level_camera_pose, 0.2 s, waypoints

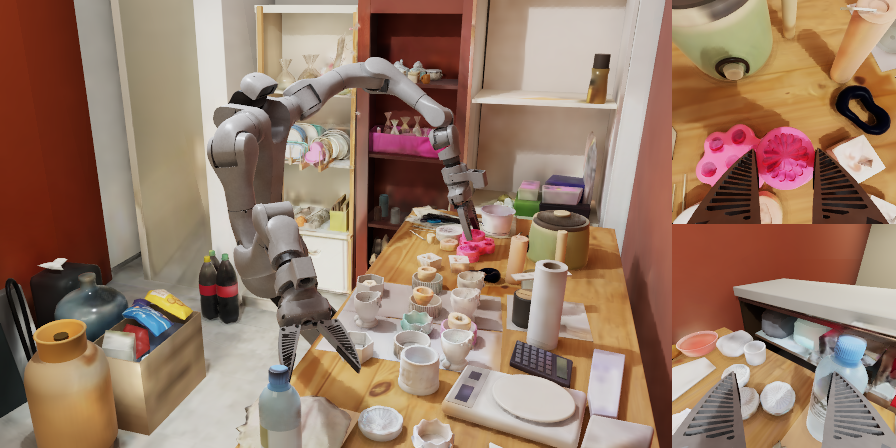R -23 618 922, 28 44 -85, -95 0 -31, 119. L 461 728 1912, 31 94 -16, -48 1 -88, 76. Base. Camera 821, 0 34 94, 100 0 0
R494655481528544415405500469119 L615682728531594484452501412076 B500500500

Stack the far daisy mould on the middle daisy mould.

L607682729531594487459501409062
